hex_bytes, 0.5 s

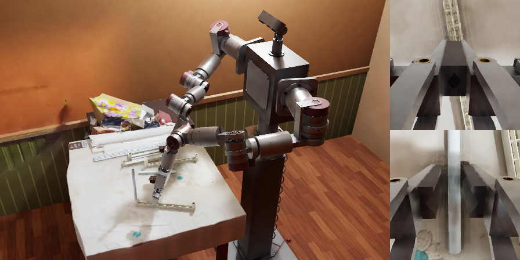R -164 1302 1559, -37 93 -8, -5 6 100, 19. L -172 1283 1327, -26 96 7, 28 1 96, 0. Camera 1321, 0 56 83, 100 0 0

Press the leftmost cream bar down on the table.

79681A7CB7F7787807E56800800800800800800FFF
